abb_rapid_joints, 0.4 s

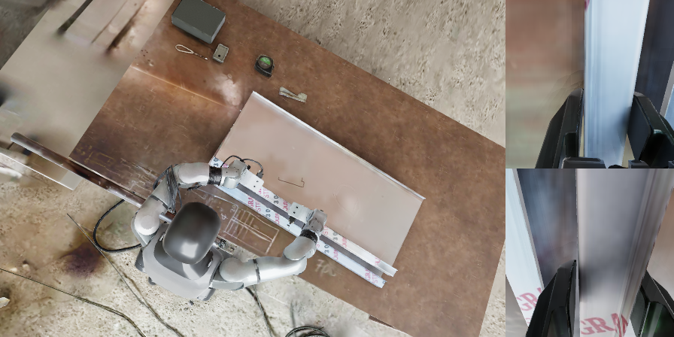R joints -90 -68 112 38 25 -6 52, 315 -332 54, 11 -11 -99, 99 -2 12, 30. L joints -98 13 -85 32 -30 56 -49, 324 -29 48, 10 -14 -98, -99 3 -11, 29. Camera 3 -3 1363, 28 -4 -96, 48 -86 17
T_ROB_R: MoveAbsJ [-89.8,-68.5,111.8,38.5,25.1,-5.7,51.9], vmax, fine, tool0;
T_ROB_R: g_MoveTo 29.7;
T_ROB_L: MoveAbsJ [-97.5,13.1,-85.2,31.9,-30.4,56.3,-48.5], vmax, fine, tool0;
T_ROB_L: g_MoveTo 29.3;

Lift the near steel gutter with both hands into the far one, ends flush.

T_ROB_R: MoveAbsJ [-87.7,-66.9,111.9,39.6,25.3,-5.6,50.2], vmax, fine, tool0;
T_ROB_R: g_MoveTo 0.0;
T_ROB_L: MoveAbsJ [-95.6,12.5,-85.6,32.9,-30.0,54.9,-47.2], vmax, fine, tool0;
T_ROB_L: g_MoveTo 0.0;
